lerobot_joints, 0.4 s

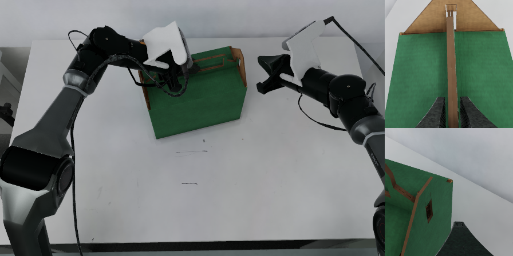R joints 5 99 -69 75 29 -90, 462 -152 208, 69 55 -47, 62 -79 -1, 0. L joints -16 118 -107 -55 62 79, 454 8 202, 22 -76 -61, -96 -27 -2, 15. Camera 4 -3 850, 42 1 -91, 0 -100 -1
{"right_j1.pos": 5.0, "right_j2.pos": 98.5, "right_j3.pos": -68.7, "right_j4.pos": 74.5, "right_j5.pos": 28.9, "right_j6.pos": -90.2, "right_grip.pos": 0, "left_j1.pos": -16.2, "left_j2.pos": 118.2, "left_j3.pos": -107.1, "left_j4.pos": -55.0, "left_j5.pos": 62.2, "left_j6.pos": 78.7, "left_grip.pos": 16}

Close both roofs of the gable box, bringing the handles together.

{"right_j1.pos": 5.0, "right_j2.pos": 98.5, "right_j3.pos": -68.7, "right_j4.pos": 74.5, "right_j5.pos": 28.9, "right_j6.pos": -90.2, "right_grip.pos": 0, "left_j1.pos": -16.4, "left_j2.pos": 118.5, "left_j3.pos": -106.7, "left_j4.pos": -54.8, "left_j5.pos": 62.4, "left_j6.pos": 78.4, "left_grip.pos": 16}
